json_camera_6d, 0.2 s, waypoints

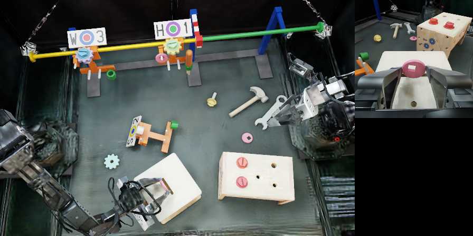R 259 1 794, -76 36 55, -46 30 -83, 64. L -42 198 850, 80 -38 46, 55 77 -33, 37. Camera 1003, -2 -37 -93
{"right": {"position": [0.259, 0.001, 0.794], "rotation": [0.462, 0.885, 0.056, -0.464, 0.296, -0.835], "gripper": 0.064}, "left": {"position": [-0.042, 0.198, 0.850], "rotation": [0.230, -0.518, -0.824, 0.549, 0.768, -0.329], "gripper": 0.037}}

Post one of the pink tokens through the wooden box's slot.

{"right": {"position": [0.258, 0.001, 0.794], "rotation": [0.463, 0.885, 0.055, -0.465, 0.295, -0.835], "gripper": 0.064}, "left": {"position": [-0.043, 0.204, 0.859], "rotation": [0.234, -0.513, -0.826, 0.546, 0.772, -0.325], "gripper": 0.000}}
